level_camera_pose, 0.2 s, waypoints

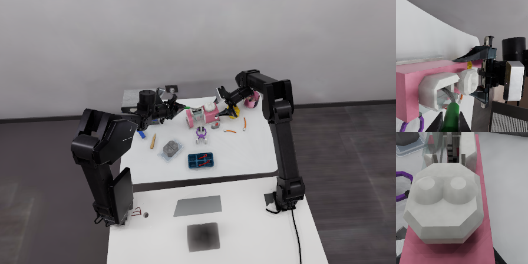R 70 871 570, -80 55 -24, -29 0 96, 60. L -79 782 525, 73 47 50, 47 -87 15, 12. Camera 931, -1 89 46, 100 2 0
R517718392420555476471500596060 L480695381573547550547413515012

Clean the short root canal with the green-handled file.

R518718393421557477471500596020 L480691381573548548546413515000
